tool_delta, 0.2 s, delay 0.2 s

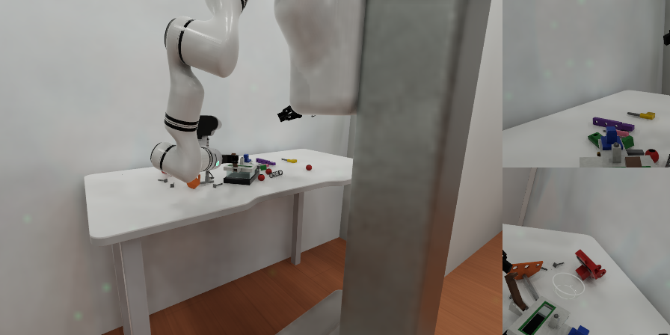R 116 50 993, -90 43 6, -12 -38 92, 23. L -66 168 796, 25 19 95, 97 0 -26, 24. Camera 273, 0 24 97, 100 0 0

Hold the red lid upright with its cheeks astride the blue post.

R500500500500500500501 L499501489500499500501
